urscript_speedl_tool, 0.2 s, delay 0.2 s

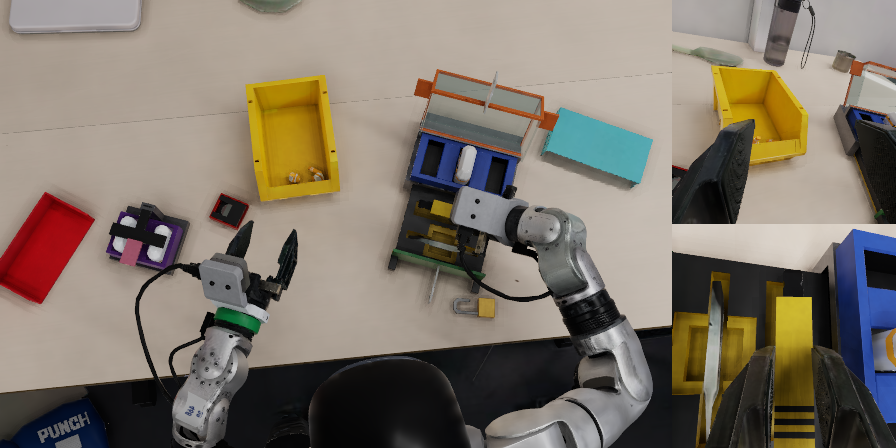R 174 881 258, -59 72 36, 27 -24 93, 20. L -81 767 199, 31 8 95, 93 -26 -28, 55. Camera 930, 0 96 26, 100 0 0

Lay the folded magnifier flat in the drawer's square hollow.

speedl(in_tool([-0.013, -0.007, 0.014, 0.00, 0.00, 0.00]), a=5) # right
rq_move(255) # right
speedl(in_tool([-0.027, -0.053, -0.006, 0.01, -0.64, 0.20]), a=5) # left
rq_move(65) # left
